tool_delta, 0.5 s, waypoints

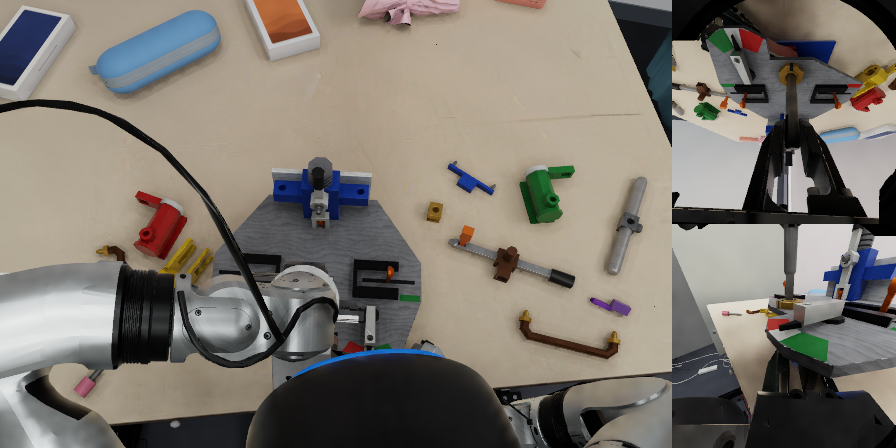R 22 655 179, -84 1 55, 55 -1 84, 9. L -26 535 209, 2 87 49, -100 -1 5, 15. Camera 696, 0 89 46, 100 0 0

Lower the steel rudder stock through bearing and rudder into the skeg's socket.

R500500500500500500491 L507500515500499499485
